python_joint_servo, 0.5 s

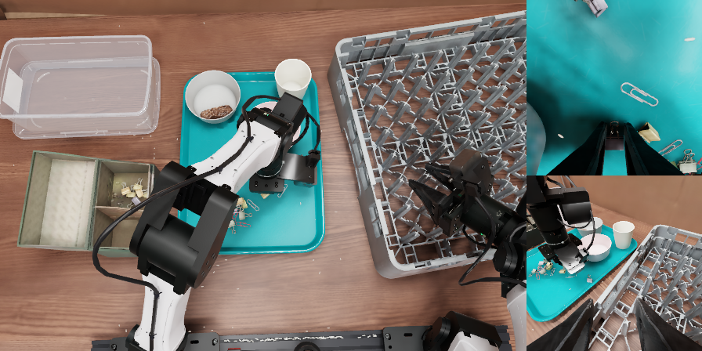R joints -21 53 30 -22 -55 -37, 272 -206 204, 69 60 -40, 65 -76 -1, 39. L joints -31 123 83 -51 0 63, 333 52 19, -2 0 -100, -100 7 2, 18. Camera 61 61 906, 30 0 -95, -3 -100 -1
right.servo_j([-0.370, 0.930, 0.525, -0.375, -0.957, -0.642])
right.gripper.move(0.039)
left.servo_j([-0.549, 2.147, 1.449, -0.887, -0.004, 1.100])
left.gripper.move(0.018)

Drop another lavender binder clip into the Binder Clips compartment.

right.gripper.move(0.040)
left.servo_j([-0.549, 2.152, 1.454, -0.886, -0.013, 1.092])
left.gripper.move(0.002)
